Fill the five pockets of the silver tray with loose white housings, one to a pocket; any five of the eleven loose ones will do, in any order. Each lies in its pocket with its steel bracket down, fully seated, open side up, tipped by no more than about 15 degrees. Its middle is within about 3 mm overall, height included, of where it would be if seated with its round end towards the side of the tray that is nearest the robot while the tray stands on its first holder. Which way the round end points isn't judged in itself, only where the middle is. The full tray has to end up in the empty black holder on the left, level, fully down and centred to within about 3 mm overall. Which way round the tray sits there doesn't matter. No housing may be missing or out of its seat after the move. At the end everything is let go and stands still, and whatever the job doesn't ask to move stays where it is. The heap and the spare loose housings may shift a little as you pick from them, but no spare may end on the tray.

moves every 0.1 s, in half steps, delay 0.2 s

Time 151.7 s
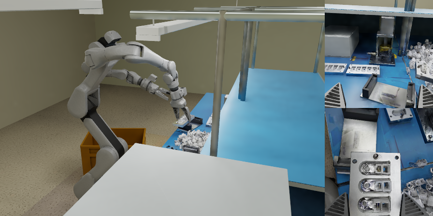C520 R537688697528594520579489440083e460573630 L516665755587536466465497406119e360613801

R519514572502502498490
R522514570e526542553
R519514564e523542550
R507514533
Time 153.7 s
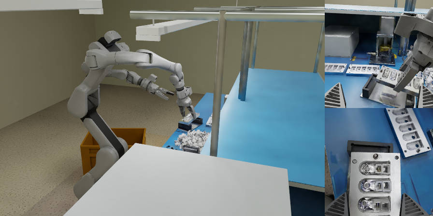C520 R549695724529593520578489438083e471587654 L516665755587536466465497406119e360613801

hold
hold
hold
hold
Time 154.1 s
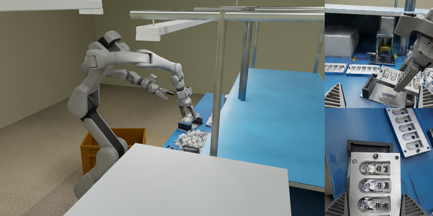C520 R549696724530593520578489438083e471587655 L516665755587536466465497406119e360613801

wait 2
R503504507500502500490
R506508513
R508510515
R504508513
R506504513500502500490
R512500514
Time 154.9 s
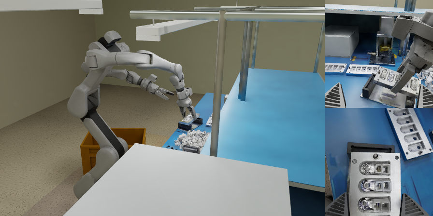C520 R550697726530593520578489438083e471589657 L516665755587536466465497406119e360613801

R512500514500504500490
R512498516
R511498518
R507498517
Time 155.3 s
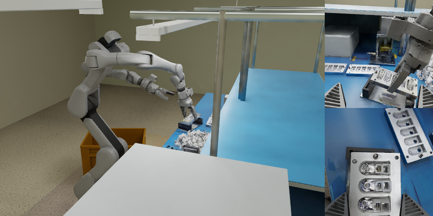C520 R552698729530593519577488437083e472590661 L516665755587536466465497406119e360613801

R506498511
R507498509e500516516
R505502507e498520512
R497510504
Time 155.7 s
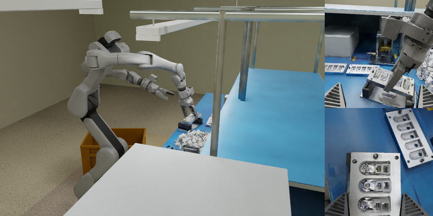C520 R553697731530593519577488437083e472591664 L516665755587536466465497406119e360613801

R496508499
R500504500
R498504498
R498504498
